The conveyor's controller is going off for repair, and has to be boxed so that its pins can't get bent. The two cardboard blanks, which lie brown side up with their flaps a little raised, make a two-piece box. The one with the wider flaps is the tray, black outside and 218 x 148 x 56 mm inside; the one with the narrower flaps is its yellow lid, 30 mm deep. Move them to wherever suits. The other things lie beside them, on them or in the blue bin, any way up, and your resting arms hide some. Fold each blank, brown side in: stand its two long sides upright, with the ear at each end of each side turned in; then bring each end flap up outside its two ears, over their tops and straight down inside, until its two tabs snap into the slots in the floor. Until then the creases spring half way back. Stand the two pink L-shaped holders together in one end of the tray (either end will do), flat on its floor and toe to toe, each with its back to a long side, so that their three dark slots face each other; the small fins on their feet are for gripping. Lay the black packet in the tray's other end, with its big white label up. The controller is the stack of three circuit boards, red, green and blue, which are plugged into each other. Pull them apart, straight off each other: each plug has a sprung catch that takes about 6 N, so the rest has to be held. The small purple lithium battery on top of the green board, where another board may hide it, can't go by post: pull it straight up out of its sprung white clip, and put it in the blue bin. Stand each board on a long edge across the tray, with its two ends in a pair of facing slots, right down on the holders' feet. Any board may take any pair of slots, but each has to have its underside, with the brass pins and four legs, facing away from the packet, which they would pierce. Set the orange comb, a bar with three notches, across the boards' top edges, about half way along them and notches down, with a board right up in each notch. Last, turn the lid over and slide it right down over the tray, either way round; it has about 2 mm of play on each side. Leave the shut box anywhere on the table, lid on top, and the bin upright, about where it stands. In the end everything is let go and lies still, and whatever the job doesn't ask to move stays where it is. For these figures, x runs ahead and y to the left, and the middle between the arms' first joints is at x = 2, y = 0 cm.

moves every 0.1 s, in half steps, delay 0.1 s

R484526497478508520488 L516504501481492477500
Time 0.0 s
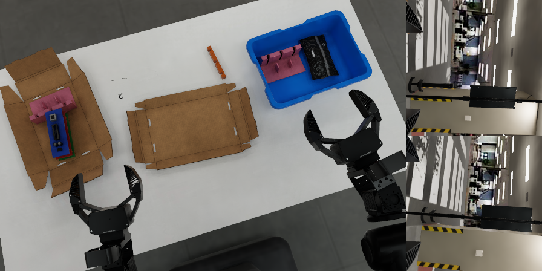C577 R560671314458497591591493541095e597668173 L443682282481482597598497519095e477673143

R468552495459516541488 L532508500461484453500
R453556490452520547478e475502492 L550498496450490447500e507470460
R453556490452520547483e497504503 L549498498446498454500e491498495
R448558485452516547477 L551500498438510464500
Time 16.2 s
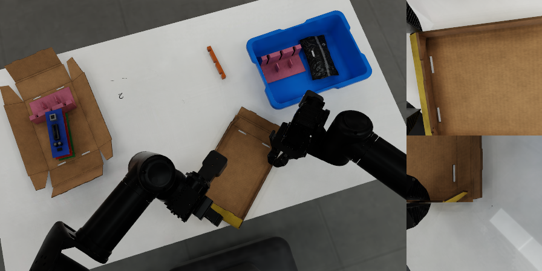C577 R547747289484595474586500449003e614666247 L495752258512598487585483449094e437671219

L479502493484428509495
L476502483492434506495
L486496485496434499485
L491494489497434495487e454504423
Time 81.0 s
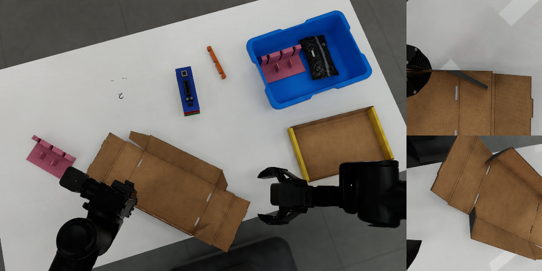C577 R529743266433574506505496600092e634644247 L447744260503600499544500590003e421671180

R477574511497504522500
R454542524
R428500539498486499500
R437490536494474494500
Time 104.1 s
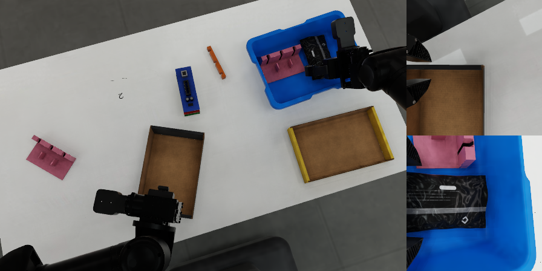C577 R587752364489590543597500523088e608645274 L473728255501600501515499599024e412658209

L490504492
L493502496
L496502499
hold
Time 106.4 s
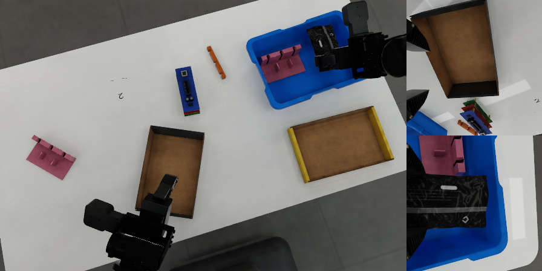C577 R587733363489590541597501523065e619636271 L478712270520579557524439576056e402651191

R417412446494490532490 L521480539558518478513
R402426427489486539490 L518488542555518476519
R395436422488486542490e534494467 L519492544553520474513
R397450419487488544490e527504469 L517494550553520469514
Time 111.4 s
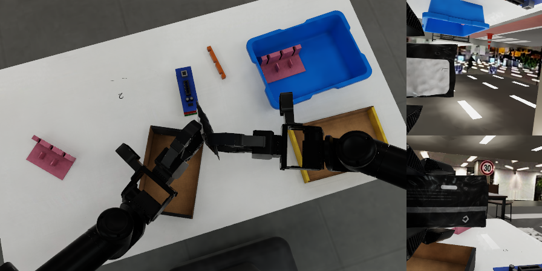C577 R499703294401513509513599505065e624655250 L499702307563489577488401496088e414663202

hold
L500500500500500500464
L500500500500500500464
L500500500500500500469
L500500500500502500485
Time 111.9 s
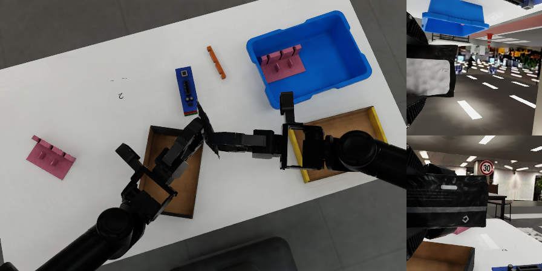C577 R500703295401513510513599505065e624655250 L499702307562489577488401496066e414663202

R497502495 L501500498500502500489
R497502495 L501500498500500500489
R497502495 L501500498500500500489
R499502496
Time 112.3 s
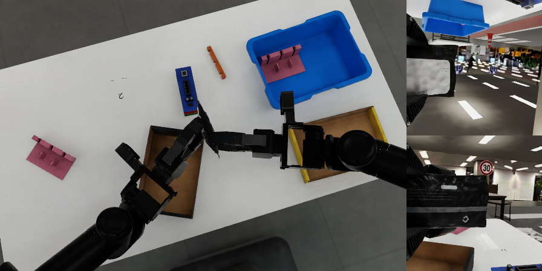C577 R500703295401513510513599505065e625655250 L499702307563489577488401496064e414663202

R499502496
R499502496
R499502497
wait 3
R499500497500500500522
R499500497500500500522
R500500500500500500518
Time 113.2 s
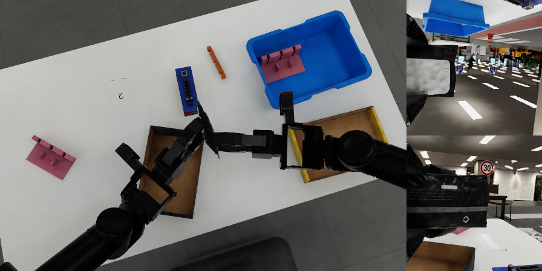C577 R499703294401513509513599505073e624656250 L499702307563489577488401496064e414663202

R504498508500502500508
R503498510
R504498508
R503500505
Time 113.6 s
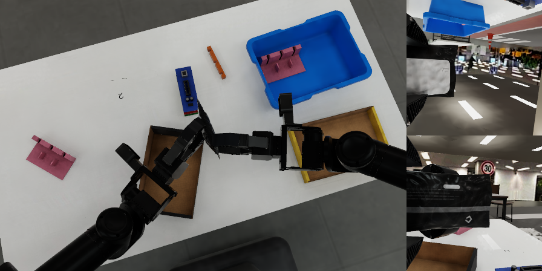C577 R499703294401512509513599505086e625655250 L499702307563489577488401496064e414663202

R503500505
R501500503
hold
R544496496
R585490493
R598494523507498485495
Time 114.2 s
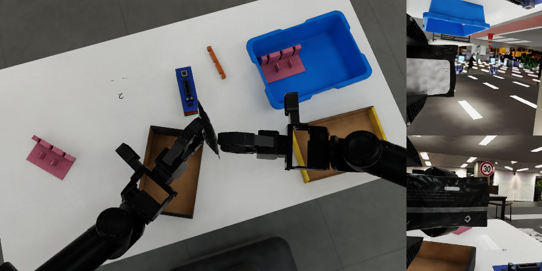C577 R508702294401513510513599505086e628651250 L499702307563489577488401496064e414663203

R589496549513496473495
R580498588523496457490 L492500480521522511490
R575508608527498446492 L484502461542542525490
R570506619532500443490 L469514462545548534490
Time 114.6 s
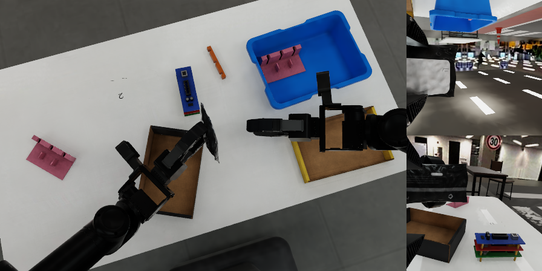C577 R523704305407536509537592516080e634640252 L499701303572484568491401486064e414661205

R570512617533502441493 L469514462543550534490
R570520612531504441491 L472512465542552533490
R568526612532506443493e473512529 L475512466541552535490
R561538605531506445492e465526528 L477512467540552537490
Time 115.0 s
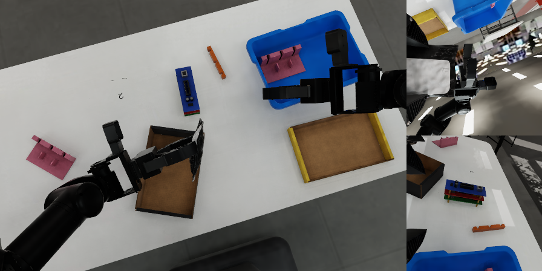C577 R541710332436572526576556534068e631636259 L494704292596489525503413452064e413654216

R558546602529510446494 L478514465540552539490
R553560594527510452500 L476516464537552540490e500466536
R549574586526510456500 L476518464535552541490e498464531
R546594575521510463500 L477520469534550543490
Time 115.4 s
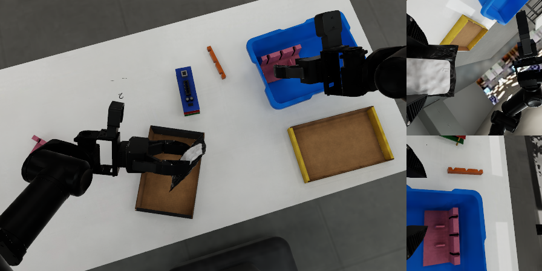C577 R553719350464582544591521535063e624641264 L490708284599513490503428431064e413647223

R539602566517510468500 L480522466533550545490
R523568533508506482500 L479530461530550548490
R503524505 L478534459529548552490
L479546457526546553490
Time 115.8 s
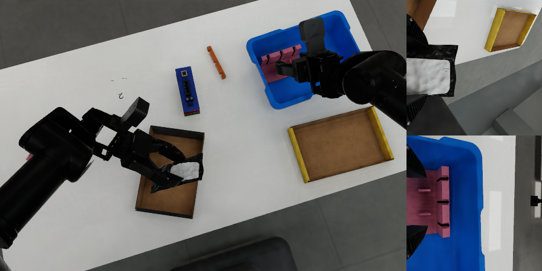C577 R560735361482582554595500531063e615648267 L485715276579550464497446416064e412638230

L477554456526546555490
L476578452524544559490
L475594449524540559490e529494533
L485558463512524534490e520506517
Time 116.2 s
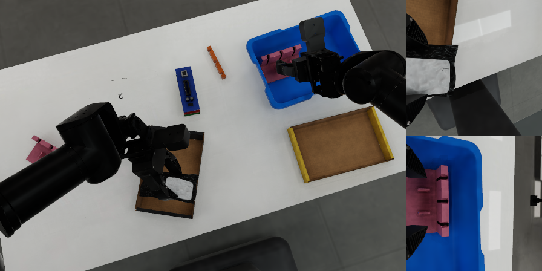C577 R560735361482582554595500531063e615648267 L478732268531586460488462408064e414630236

L503516480499508508490
L496502499
hold
hold
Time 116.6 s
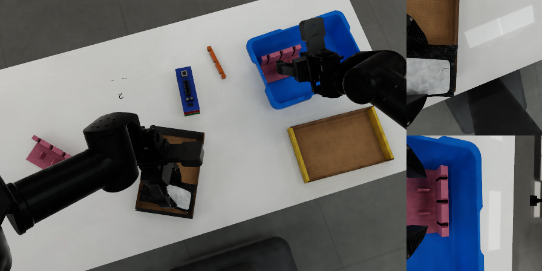C577 R560734361482582554595500531063e615648267 L479734265527587459486461409064e416631237

hold
L495506503
L494508506
L494510504
L497512503
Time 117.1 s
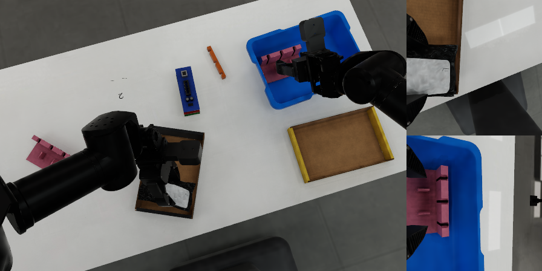C577 R560735361482582554595500532063e615648267 L478735267527587459487461409064e417631238

L497514501
L497512501
L499514497
L501516498
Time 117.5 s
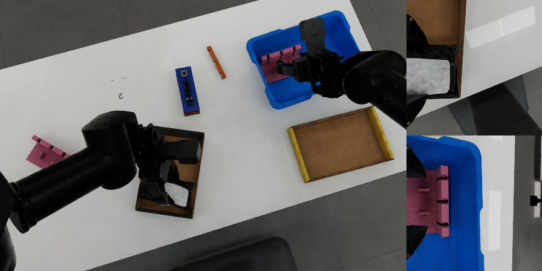C577 R560735361482582554595500532063e615648267 L477737267527587459487461409064e418633238

L501516496
L501514498
L501516498
L501514498
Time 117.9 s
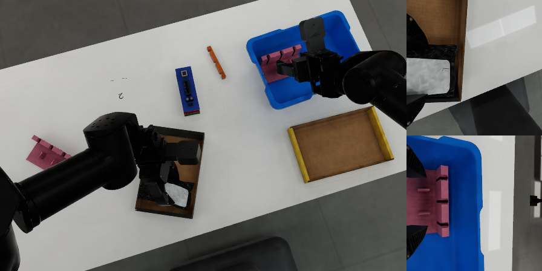C577 R560735361482582554595500532063e615648267 L477740267527587459487461409064e419634238

L501516496
L501516496
L501516496
L501514498
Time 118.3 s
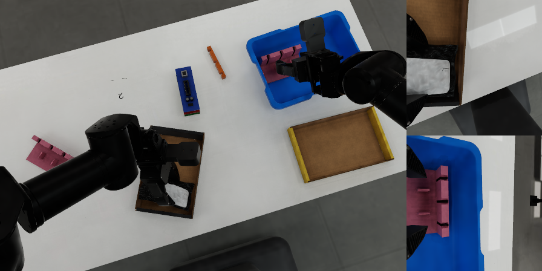C577 R560735361482582554595500532063e615648267 L477742267527587459487461409064e419636238

L501516498
L501516496
L501516496
L501516496
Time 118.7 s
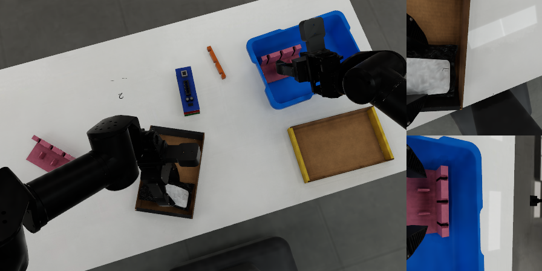C577 R560735361482582554595500532063e615648267 L477745267527587459487461409064e420637238

L501514496
L500514494
L502514494
L500514494
